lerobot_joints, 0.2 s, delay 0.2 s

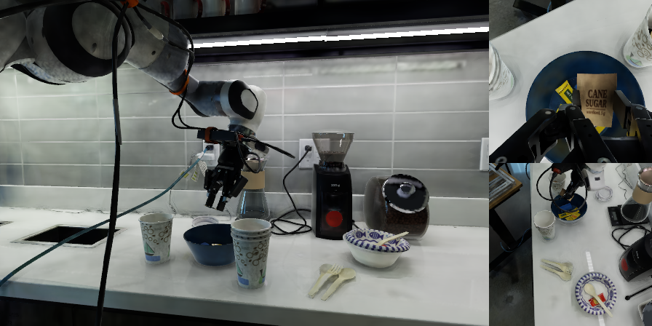R joints 21 40 1 -67 2 80 3, 559 247 146, -45 -12 -88, -35 94 5, 38. Camera 250 -418 325, 51 85 -9, 86 -52 -1
{"j1.pos": 21.3, "j2.pos": 39.8, "j3.pos": 1.5, "j4.pos": -67.4, "j5.pos": 2.2, "j6.pos": 80.0, "j7.pos": 2.9, "grip.pos": 43}

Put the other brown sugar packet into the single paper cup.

{"j1.pos": 23.4, "j2.pos": 39.8, "j3.pos": 2.3, "j4.pos": -67.0, "j5.pos": 6.0, "j6.pos": 72.4, "j7.pos": 11.7, "grip.pos": 0}
